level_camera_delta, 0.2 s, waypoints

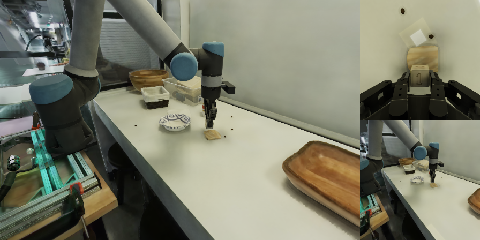R 115 328 653, 0 100 0, 7 0 -100, 28. Camera 395, -1 44 90, 100 2 0

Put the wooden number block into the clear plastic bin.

R496399517500501499472
